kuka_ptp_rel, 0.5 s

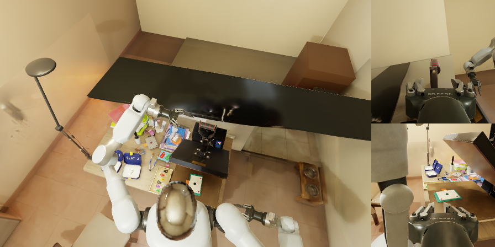R joints 9 -54 -86 117 53 34 -74, 89 -324 273, 42 80 -42, 89 -46 0, 23. L joints -21 -56 33 -70 -65 19 78, 468 -71 630, -31 -93 -17, -93 34 -16, 71. Camera -101 -20 1455, 56 -2 -83, -2 -100 1

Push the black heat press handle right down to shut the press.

R: GRIP(23.9)
L: PTP_REL {A1 -1.54, A2 0.13, A3 2.42, A4 0.29, A5 -2.05, A6 -0.93, A7 -0.47}
L: GRIP(71.9)
